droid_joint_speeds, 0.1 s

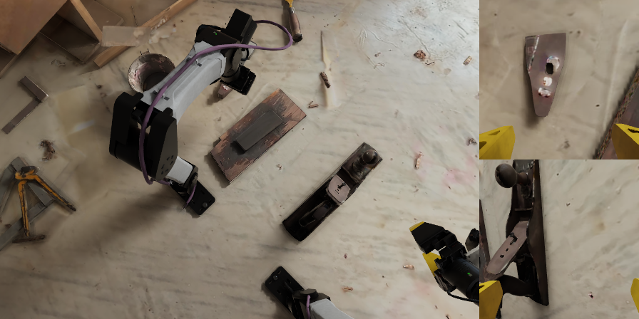R joints -30 96 84 -79 -34 -23, 300 -296 169, 25 50 -83, -5 -85 -53, 94. L joints 17 87 66 -54 -5 0, 304 333 119, 24 16 -96, 30 -95 -8, 70. Camera 36 35 820, 16 16 -97, 71 -71 0

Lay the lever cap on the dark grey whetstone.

[0.00, 0.00, 0.00, 0.00, 0.00, 0.00, 0.00, 0.25, 0.19, -0.11, 0.30, 0.06, 0.19, 0.27]
